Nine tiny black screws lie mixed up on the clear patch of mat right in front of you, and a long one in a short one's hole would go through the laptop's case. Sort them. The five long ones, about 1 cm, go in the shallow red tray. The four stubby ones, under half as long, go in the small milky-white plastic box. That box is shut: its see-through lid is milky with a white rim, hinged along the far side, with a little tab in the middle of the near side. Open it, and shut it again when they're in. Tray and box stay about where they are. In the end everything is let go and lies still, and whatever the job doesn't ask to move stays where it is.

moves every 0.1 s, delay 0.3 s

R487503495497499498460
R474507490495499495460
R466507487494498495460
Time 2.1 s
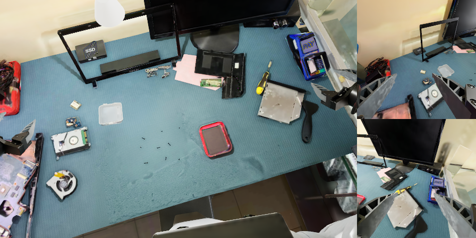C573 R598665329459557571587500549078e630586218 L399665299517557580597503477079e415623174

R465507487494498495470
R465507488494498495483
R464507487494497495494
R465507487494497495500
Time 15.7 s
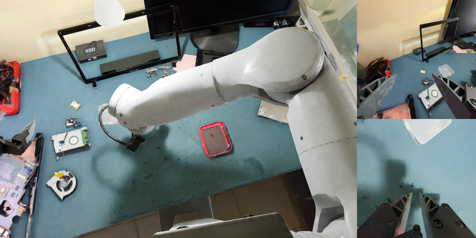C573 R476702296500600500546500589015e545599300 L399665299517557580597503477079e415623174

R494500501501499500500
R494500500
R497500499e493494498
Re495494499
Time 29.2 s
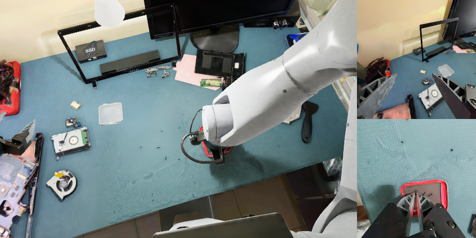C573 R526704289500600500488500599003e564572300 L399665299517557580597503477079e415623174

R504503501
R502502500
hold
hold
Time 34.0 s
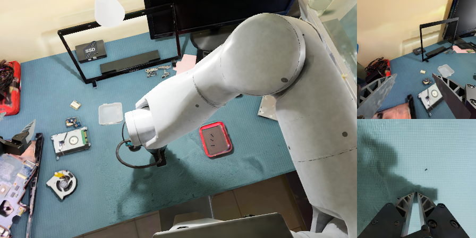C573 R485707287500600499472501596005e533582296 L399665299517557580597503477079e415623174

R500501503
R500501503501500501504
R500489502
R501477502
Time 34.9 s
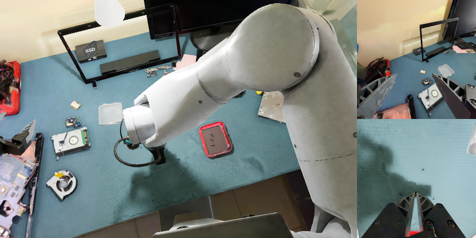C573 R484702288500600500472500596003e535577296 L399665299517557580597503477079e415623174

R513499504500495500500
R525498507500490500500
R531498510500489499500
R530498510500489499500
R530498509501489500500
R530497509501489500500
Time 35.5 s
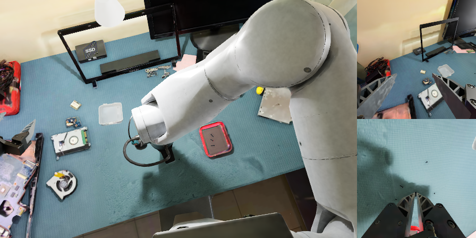C573 R490701289500600500462500593003e537574297 L399665299517557580597503477079e415623174

R531497508500489500500
R530497509500490500500e517490501
R531498509500490499500
R530498509500489500500
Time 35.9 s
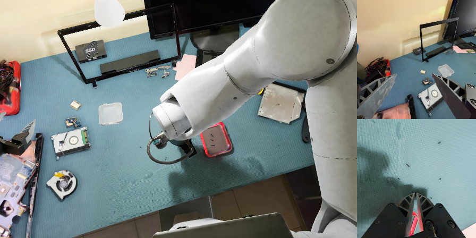C573 R502700292500600500446499584003e542569297 L399665299517557580597503477079e415623174

R531498508500489500500
R531497508500490499500
R518498505500494499500
R514504504
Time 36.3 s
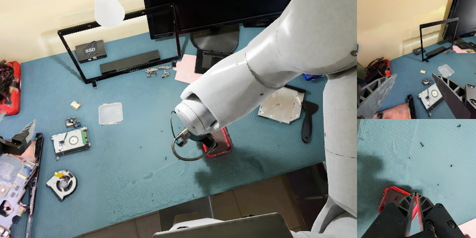C573 R514700295499600500433499574003e548565296 L399665299517557580597503477079e415623174

R515509503
R516510503
R512509502e510508504
R509507503e509507504
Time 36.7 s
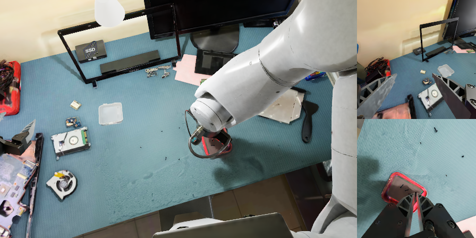C573 R522700298500600501427500569003e550563296 L399665299517557580597503477079e415623174

R508506502
R507505502
R505504501
R504503501
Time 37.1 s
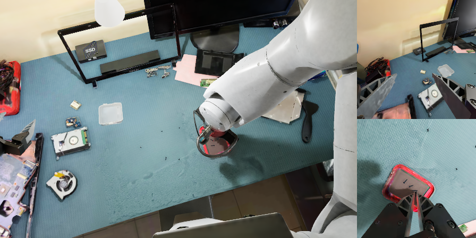C573 R527703299500600500427500569003e553565297 L399665299517557580597503477079e415623174

R504503501
R505504501
R505504501
R503502501
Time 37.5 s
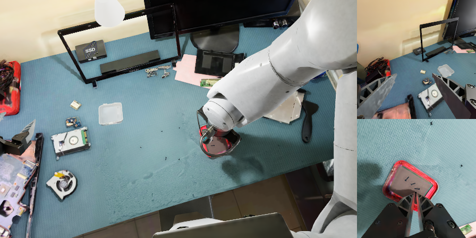C573 R529705299500600500428500569003e554566298 L399665299517557580597503477079e415623174

hold
hold
hold
R500500500500500500514
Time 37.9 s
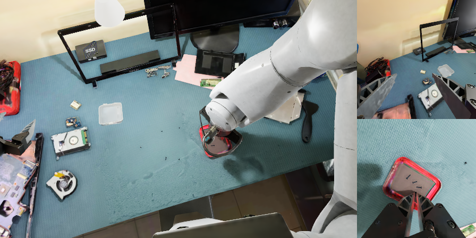C573 R530705299500600500428500569003e555567298 L399665299517557580597503477079e415623174

R500499500500500500509
R492489496500500500508
R485479492
R476485489500493501500
R472496486500486500500
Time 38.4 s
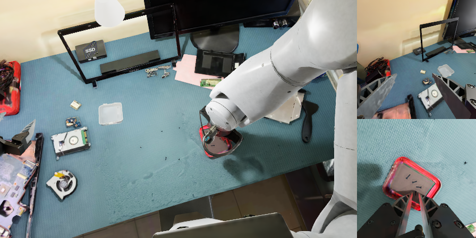C573 R530705299500600500428500569013e554567298 L399665299517557580597503477079e415623174

R470501483500483500500
R470502483500482500500
R470503483500482500500
R470503483500483500500
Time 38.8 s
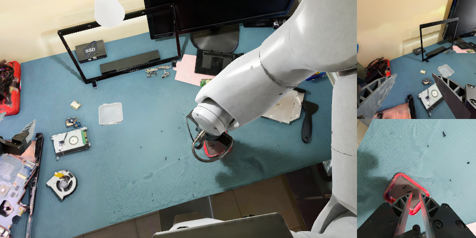C573 R520700295500600500420500560015e549563296 L399665299517557580597503477079e415623174

R470503482500483499500
R471502483500483499500e481509496
R482502489499489500500e493508500
R484502491499495501500
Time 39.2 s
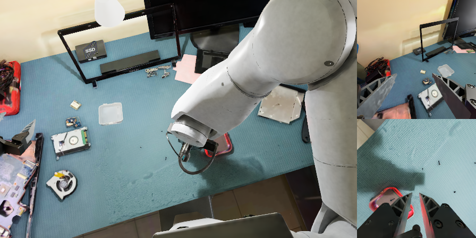C573 R508701289500600501408500539015e539565294 L399665299517557580597503477079e415623174

R483502491500495500500
R483501490500494500500
R487501492500495500500e499509503
R489501493500496500500e503511505
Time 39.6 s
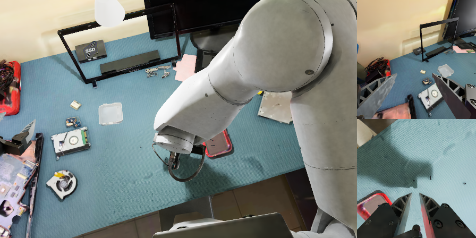C573 R500702285500600500403500525015e534568293 L399665299517557580597503477079e415623174

R490501493
R492501495500499500500
R494501496500498500500
R495501496e503507504
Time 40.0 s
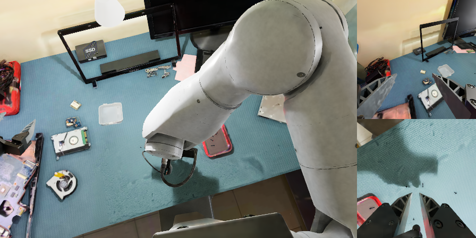C573 R495702282500600500402500519015e532570293 L399665299517557580597503477079e415623174

R496501497500498500500e505508505
R495501496
R495500497500499500500
R497500498
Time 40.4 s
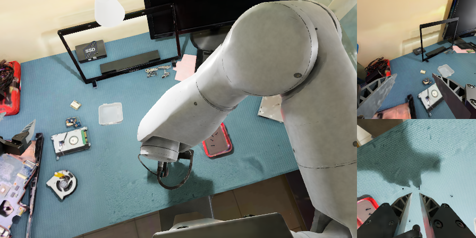C573 R493702281500600501401500516015e532572294 L399665299517557580597503477079e415623174

Re502504502
Re503504502
hold
hold
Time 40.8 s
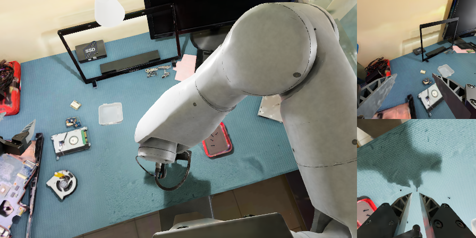C573 R491702280500600501401500515015e532573294 L399665299517557580597503477079e415623174

hold
R499508500
R498515501
R499512499
R499507498e504511504
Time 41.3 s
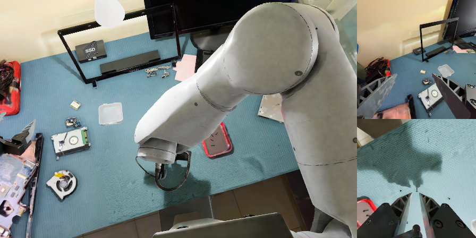C573 R491703280500600500401500515015e532574295 L399665299517557580597503477079e415623174

R500506499e506511505
R500504498499501500495
R500501499499500500495
R500501499499500500493
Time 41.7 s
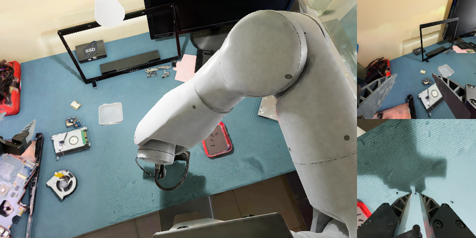C573 R491707280500600501401500515015e532578295 L399665299517557580597503477079e415623174

R499501499500500501494
R498501499500500501495
R498500500
hold
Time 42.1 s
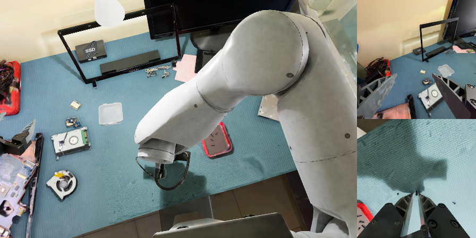C573 R491707280501600500401501515005e533580296 L399665299517557580597503477079e415623174

hold
R500500499500500500504
R500488499
R500476499
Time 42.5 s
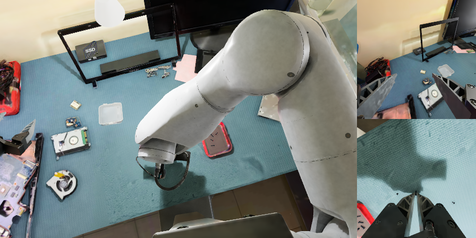C573 R491707280500600500401500516003e533579296 L399665299517557580597503477079e415623174

R499482502
R499494502
hold
hold
hold
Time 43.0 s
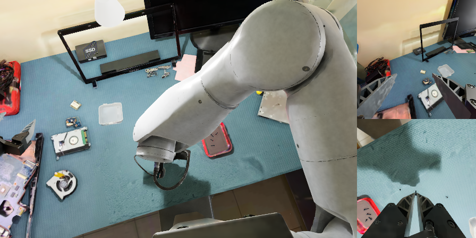C573 R491701280500600500401500516003e535575296 L399665299517557580597503477079e415623174

R514499503
R526498507
R532498510
R532497510
R533497510
R532497510
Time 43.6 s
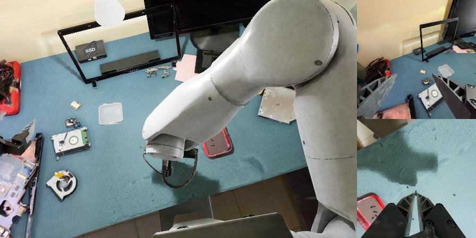C573 R497701281500600500401500515003e539573297 L399665299517557580597503477079e415623174

R532497510
R532498510
R532498510
R531497509
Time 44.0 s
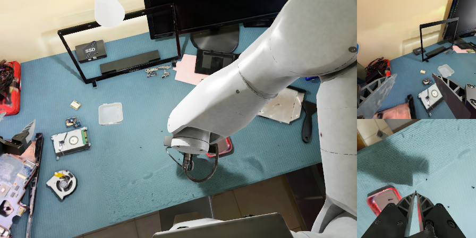C573 R510700285500600500401500515003e548569298 L399665299517557580597503477079e415623174

R519498506
R515504505e513503502
R515509504e512507503
R516510502
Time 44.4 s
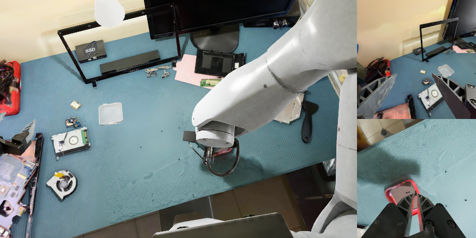C573 R522699288500600500401500515003e555566298 L399665299517557580597503477079e415623174

R512509503
R509507503
R508506502
R507504501
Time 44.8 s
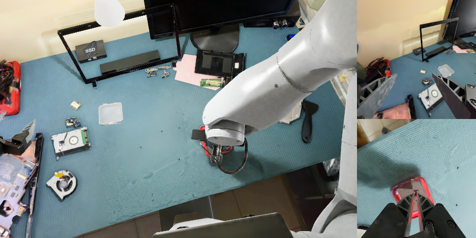C573 R528702290500600500401500515003e559567298 L399665299517557580597503477079e415623174

R506504501
R504504501
R504503501
R505503501
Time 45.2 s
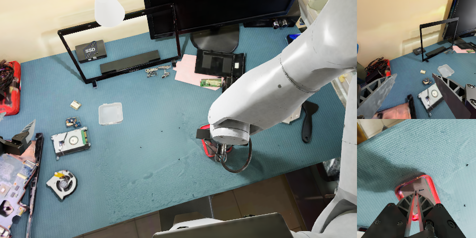C573 R530704290500600500401500516003e560568299 L399665299517557580597503477079e415623174

R505503501
R502502501
hold
hold
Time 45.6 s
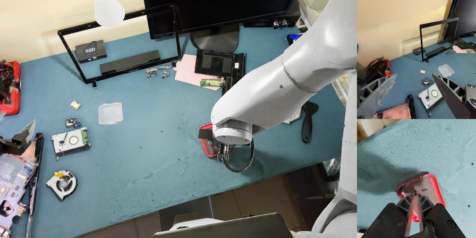C573 R532705291500600500401500516003e561569299 L399665299517557580597503477079e415623174

hold
hold
R500500500500500500514 L512506500501498500460
R500499500500500500509 L524513501502495500460
R500489500500500500508 L532517500503494498460
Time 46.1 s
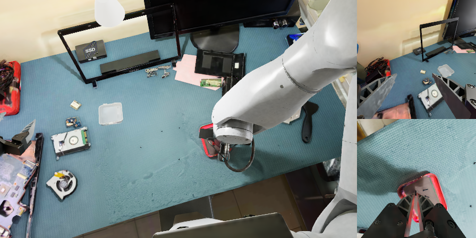C573 R532705291500600500401500516003e561569299 L399665299517557580597503477079e416624174

R500479500 L533517499503495498477
R506477501500500503540 L533516500503495498489
R513480502500500505540 L533517500503495498500
R517481502499501505540 L533517500503495498500
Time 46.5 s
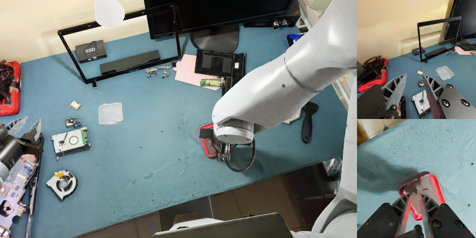C573 R533703291500600500401500515014e562567298 L407669299511554583599504484030e422627171

R516481502499501506531 L532517500503495498500
R516482503500501506518 L532517500503495498500
R516482502500501506506 L531518500503495498500
R516482501499501506500 L531519500503495498500
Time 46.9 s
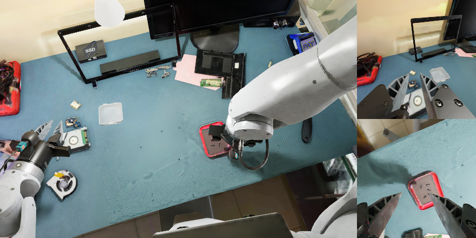C573 R537695290494600498401494515067e570559294 L419676299505550586600504492024e431632168

R516482502499501505500 L530520501504494498500
R515481503500501505500 L529521501504494498500
R514482502500501506500e528487478 L527523500503495498500
R509489502500501504500e520494485 L517514501502497498500
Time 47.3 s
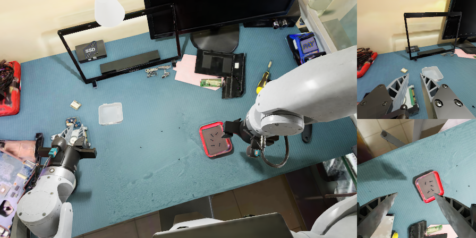C573 R544688290485599497402486515078e581552287 L430684299498546589600503501024e440636166

R502495502 L513513501
L512513501501498500500
L514514500
L512511501501499499500
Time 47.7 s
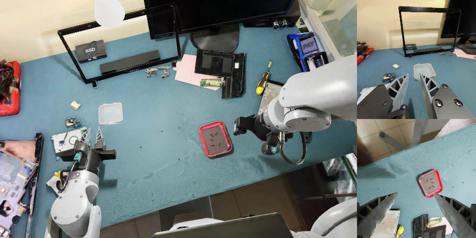C573 R549683291480598497403480515078e589548280 L439691299494543590600501507024e447639166

L509508501
L507507501501499499500
L506505501
L505505500
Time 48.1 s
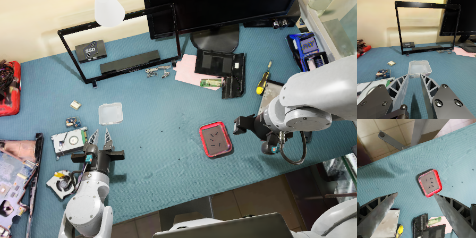C573 R548682291479598497403480515078e589548280 L444695299492542591600501508024e450641167

L504504500
L504504501500499500500
L504503501
L505503501
